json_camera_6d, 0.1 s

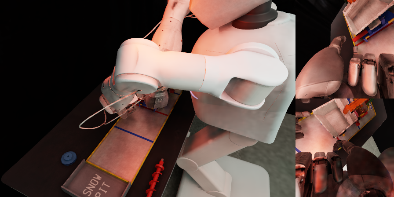R 42 7 913, -15 2 99, 25 -97 6, 0, tips -43 -90 189, -43 -94 190, -28 -77 96, -8 -81 90, 9 -89 81. L -80 -2 996, 56 -34 75, -11 87 48, 38, tips -55 69 196, -53 117 197, -29 79 95, -10 81 92, 9 87 82. Camera 765, 0 -73 -68
{"right": {"position": [0.042, 0.007, 0.913], "rotation": [-0.955, -0.259, -0.142, 0.254, -0.966, 0.058], "gripper": 0.000, "thumb": [-0.043, -0.090, 0.189], "index": [-0.043, -0.094, 0.190], "middle": [-0.028, -0.077, 0.096], "ring": [-0.008, -0.081, 0.090], "little": [0.009, -0.089, 0.081]}, "left": {"position": [-0.080, -0.002, 0.996], "rotation": [0.818, 0.356, -0.451, -0.113, 0.869, 0.481], "gripper": 0.038, "thumb": [-0.055, 0.069, 0.196], "index": [-0.053, 0.117, 0.197], "middle": [-0.029, 0.079, 0.095], "ring": [-0.010, 0.081, 0.092], "little": [0.009, 0.087, 0.082]}}

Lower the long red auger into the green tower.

{"right": {"position": [0.042, 0.005, 0.908], "rotation": [-0.956, -0.257, -0.141, 0.252, -0.966, 0.059], "gripper": 0.000, "thumb": [-0.043, -0.090, 0.189], "index": [-0.043, -0.094, 0.189], "middle": [-0.028, -0.077, 0.096], "ring": [-0.008, -0.081, 0.090], "little": [0.009, -0.089, 0.081]}, "left": {"position": [-0.083, -0.005, 0.992], "rotation": [0.822, 0.356, -0.445, -0.112, 0.866, 0.487], "gripper": 0.042, "thumb": [-0.055, 0.069, 0.196], "index": [-0.053, 0.117, 0.197], "middle": [-0.029, 0.079, 0.095], "ring": [-0.010, 0.081, 0.092], "little": [0.009, 0.088, 0.082]}}
